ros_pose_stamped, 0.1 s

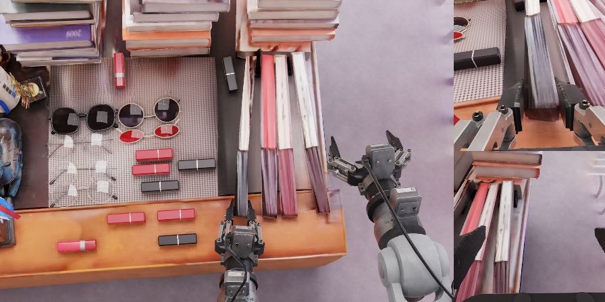R 426 -206 183, 81 13 -57, 15 -99 -1, 100. L 315 4 45, 86 -2 -52, -2 -100 0, 27. Camera 109 26 1384, 23 1 -97, 2 -100 0
right_pose: {position: {x: 0.4259, y: -0.2057, z: 0.1827}, orientation: {x: -0.883, y: -0.063, z: -0.463, w: 0.040}}
right_gripper: {position: 0.1004}
left_pose: {position: {x: 0.3145, y: 0.0038, z: 0.0451}, orientation: {x: 0.871, y: -0.008, z: 0.491, w: 0.004}}
left_gripper: {position: 0.0272}

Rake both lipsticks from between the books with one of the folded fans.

left_pose: {position: {x: 0.3191, y: -0.0065, z: 0.0384}, orientation: {x: 0.869, y: -0.004, z: 0.495, w: 0.004}}
left_gripper: {position: 0.0000}
